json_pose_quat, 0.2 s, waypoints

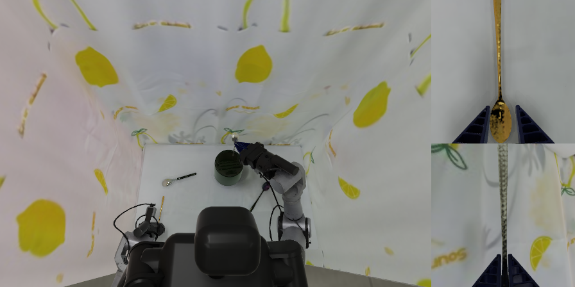R 472 -97 364, 65 56 -52, -65 76 2, 9. L 164 299 54, 39 -4 -92, -10 -100 0, 28. Camera 54 6 1299, 41 -1 -91, -1 -100 1
{"right": {"position": [0.472, -0.097, 0.364], "rotation": [0.458, -0.296, 0.819, 0.177], "gripper": 0.009}, "left": {"position": [0.164, 0.299, 0.054], "rotation": [0.011, 0.979, -0.048, 0.198], "gripper": 0.028}}

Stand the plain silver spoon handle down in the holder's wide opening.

{"right": {"position": [0.470, -0.097, 0.336], "rotation": [0.460, -0.296, 0.818, 0.177], "gripper": 0.000}, "left": {"position": [0.170, 0.300, 0.040], "gripper": 0.027}}
